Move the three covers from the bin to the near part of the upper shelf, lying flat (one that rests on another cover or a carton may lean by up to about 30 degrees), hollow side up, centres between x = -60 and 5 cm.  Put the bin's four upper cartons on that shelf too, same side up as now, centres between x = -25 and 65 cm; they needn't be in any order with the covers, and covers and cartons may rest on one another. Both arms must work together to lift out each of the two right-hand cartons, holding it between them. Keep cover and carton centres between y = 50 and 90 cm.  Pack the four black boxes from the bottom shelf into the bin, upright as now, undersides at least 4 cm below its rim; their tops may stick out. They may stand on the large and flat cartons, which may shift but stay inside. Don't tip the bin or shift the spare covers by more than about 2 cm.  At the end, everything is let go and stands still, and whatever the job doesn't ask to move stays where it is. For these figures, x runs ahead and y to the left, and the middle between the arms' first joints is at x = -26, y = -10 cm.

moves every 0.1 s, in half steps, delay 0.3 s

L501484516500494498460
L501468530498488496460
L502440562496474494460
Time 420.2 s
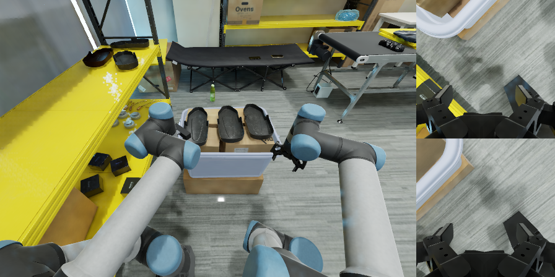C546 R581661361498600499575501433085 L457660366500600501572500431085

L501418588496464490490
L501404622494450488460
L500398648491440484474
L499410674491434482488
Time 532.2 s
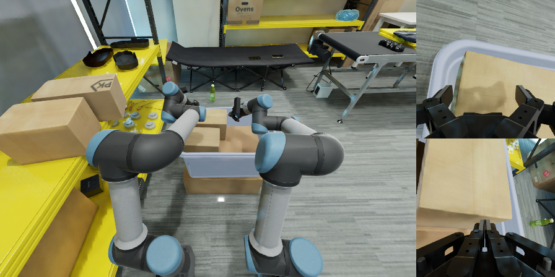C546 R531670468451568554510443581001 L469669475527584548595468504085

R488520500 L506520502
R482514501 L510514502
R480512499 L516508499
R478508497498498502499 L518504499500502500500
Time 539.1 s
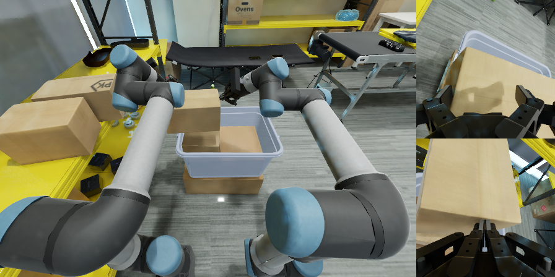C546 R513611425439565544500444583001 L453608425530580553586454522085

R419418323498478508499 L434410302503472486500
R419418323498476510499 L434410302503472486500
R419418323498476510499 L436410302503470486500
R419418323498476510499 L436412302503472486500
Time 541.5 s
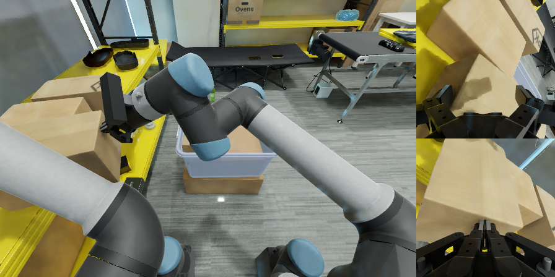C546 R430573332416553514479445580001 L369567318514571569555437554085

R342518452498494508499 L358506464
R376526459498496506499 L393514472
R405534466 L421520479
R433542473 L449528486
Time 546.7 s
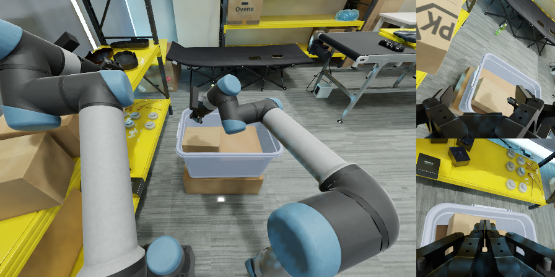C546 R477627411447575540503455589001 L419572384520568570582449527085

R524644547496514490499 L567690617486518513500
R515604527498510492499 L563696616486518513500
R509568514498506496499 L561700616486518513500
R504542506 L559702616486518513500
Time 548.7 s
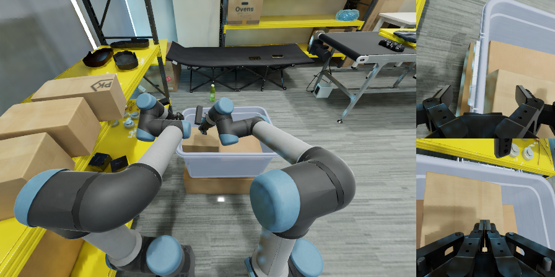C546 R485662428460581544511457590001 L449661434523585547595470508085

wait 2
R496522498
R494546494
R494560494
R494568494500502498499
R496558496
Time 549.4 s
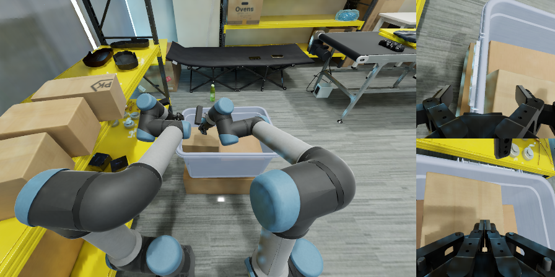C546 R485663428460581544511457589001 L449662435523585547595470508085

R498546498
R500538498
R502532498
R502530498
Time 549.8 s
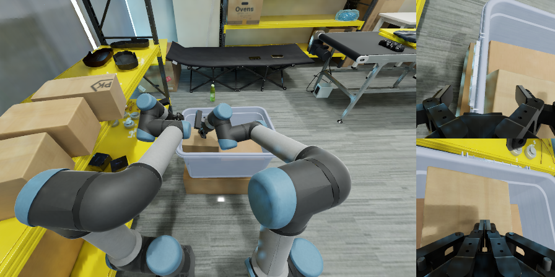C546 R484669427461581544511456589001 L449662435523585547595470508085

R502530496496500500499
R504528496
R504528496494500498499
R512524498
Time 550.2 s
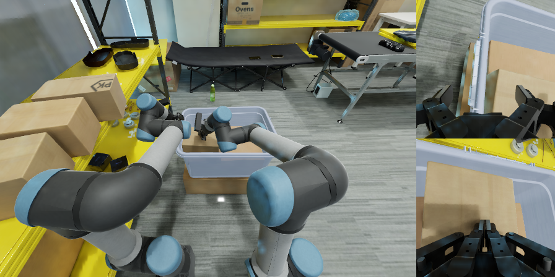C546 R484672427461581544511456589001 L449662435523585547595470508085

R520522499496502498499
R530520499
R540518496
R546516496
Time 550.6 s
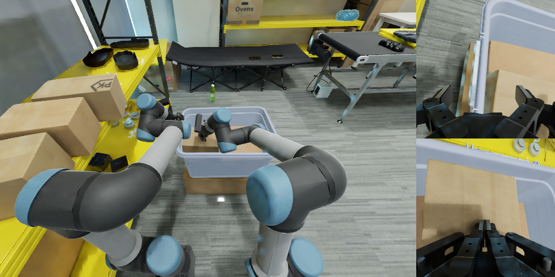C546 R484674427461581543511457590001 L449662435523585547595470508085

R550516494
R546516494
R542516494
R532516497
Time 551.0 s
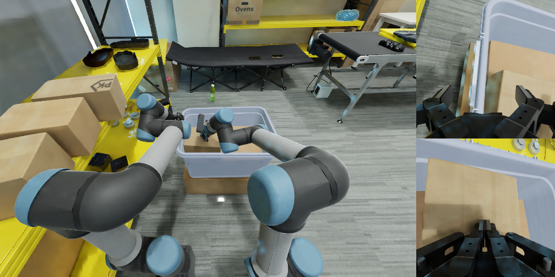C546 R487674427461581544511457590001 L449662435523585547595470508085

R524516497
R514508499
R506498500500500500499
R504488500
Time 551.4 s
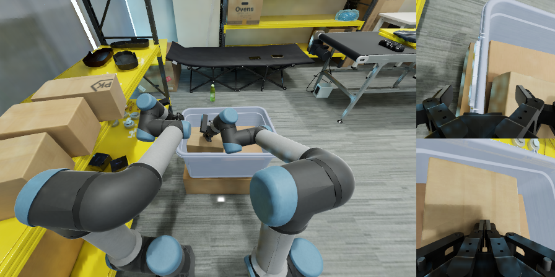C546 R491674427461581544511457590001 L449662435523585547595470508085

R502480502
R510460502504500502499 L518502497
R518444501506498504499 L538502497
R568448499514494511499 L570506493
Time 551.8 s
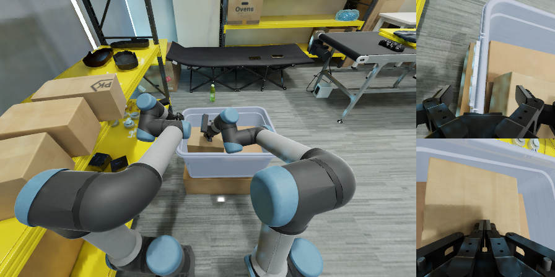C546 R492674426461581543511457590001 L449662435523585547595470508085

R614460496525488517499 L598510490
R656474494533484523499 L618514487
R682486491539480526499 L632518485
R670492491537482525499 L622518485
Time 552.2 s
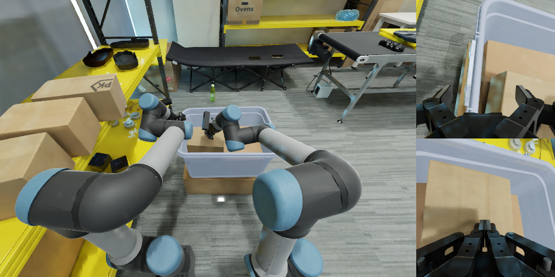C546 R493670427460580545511456589001 L451661435523585548595470508085

R652496490533484523499 L610516486
R608498492523490515499 L578512489
R568498493514494509499 L550510492
R538498495508496506499 L526508495
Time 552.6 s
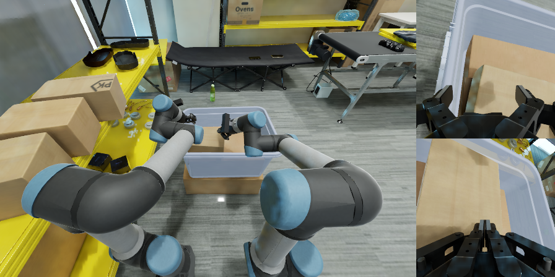C546 R514667426448568552509444582001 L467663433523585548595470508085

R520500497 L512508496
R510500498 L506506498
R506500498 L502506498
L502506498
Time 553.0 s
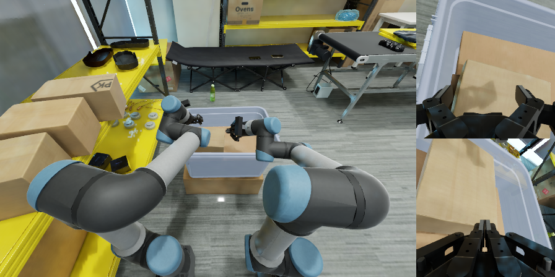C546 R524666425443561555510439578001 L475663432523585548595470508085

L500504498
hold
hold
hold
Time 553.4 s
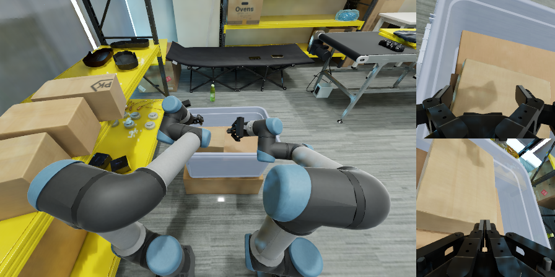C546 R525666425442560555510438578001 L475664432523585547595470508085

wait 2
R500512500 L498512500
R500522500 L498522500500502502500
R500532500500502500499 L498534502
R500540500 L496542502
R500544500 L496546502
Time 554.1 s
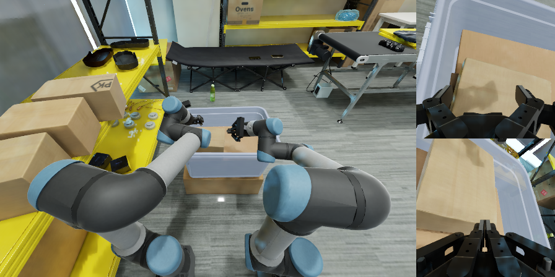C546 R525666425442560555510438578001 L475664432523585547595470508085

R500546498 L496548502
R500546498 L498546500
R498546498 L498544500
R498544500 L500538500
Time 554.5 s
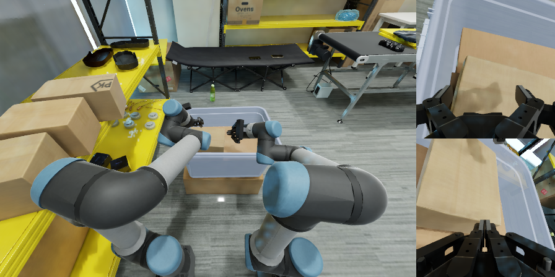C546 R525670425443560556510438578001 L475668432523585547595470507085

R498544500 L502536500
R500542500 L502532500
R500540500 L504528500
R496530500 L504526500
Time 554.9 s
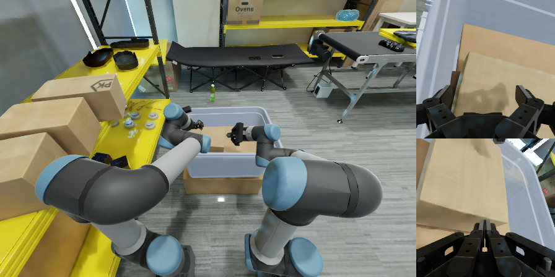C546 R525675425443560556510438577001 L475673432523585547595471507085

R494522500 L504524500
R484514501 L512520500
R476510501 L520514499
R476506499 L522510499498502498500
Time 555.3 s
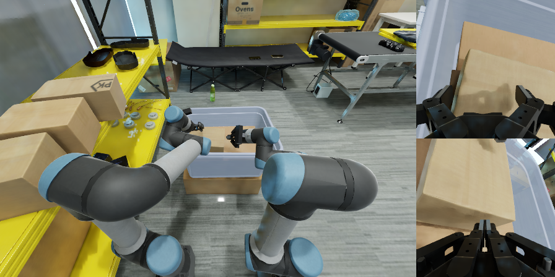C546 R525679425443560556510438577001 L475676432523585547595471507085

R478504499 L522506499
R482502499 L520504499
R484502497498498502499 L522502499498504498500
R484502497 L520502499
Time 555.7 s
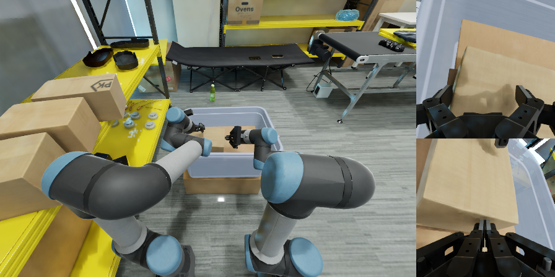C546 R523680425443560556510438578001 L477677432523585547595470507085

R484502497 L520502499
R484502497 L520502499
R484500497 L520502499
R484500495 L520500499
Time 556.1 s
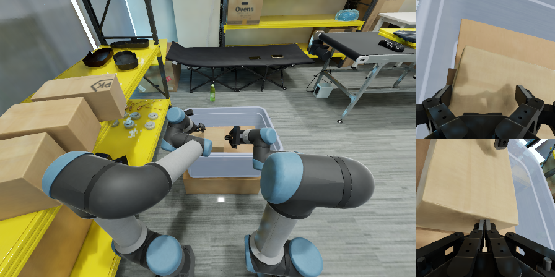C546 R522680425443560556511438578001 L477678432523585547595471507085

R484500495 L520500499
R484500495 L520500499
R484500495 L520500499
R484500495 L520500499
R484500495 L520500499
R484500495 L520500499
R484500495 L520500499
R484500495 L520500499
R486488495 L518486499500500492500
R490474494500494504499 L514472501500498488500
R490450494500494504499 L512446502499496484500
R488430494500494504499 L512424504499494480500
R488402496500492506499 L510392504497492474500
R488380496502492506499 L510368504497490470500
R488364496502492508499 L508350504497492466500
R488352496502492508499 L508340504497492464500
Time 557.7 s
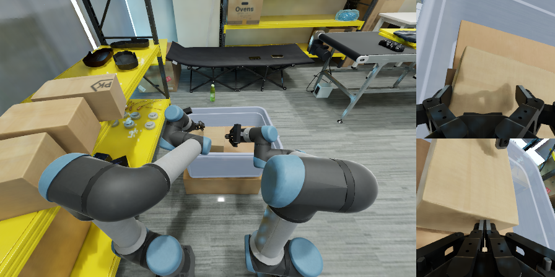C546 R523676425442560555511438578001 L477673432525584547594466510085

R488360496502492508499 L508348502499494466500
R488368494500492508499 L510358500499496470500
R488390494500492508499 L510380500499498476500
R488408494500494506499 L512400498499500480500
